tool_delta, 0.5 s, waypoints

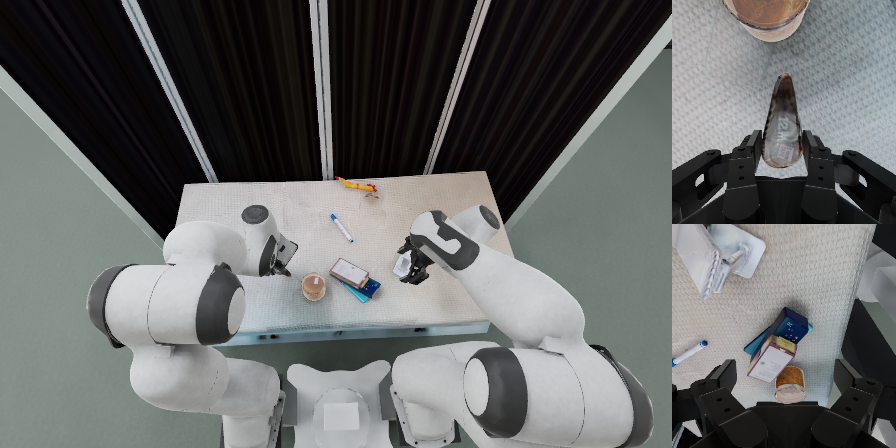R 188 983 429, -49 87 1, -2 0 -100, 85. L -215 1080 473, 0 100 0, -49 0 -87, 36. Camera 1168, -1 86 51, 100 1 0

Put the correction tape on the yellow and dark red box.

R500500500500500500501 L506497482500500500479
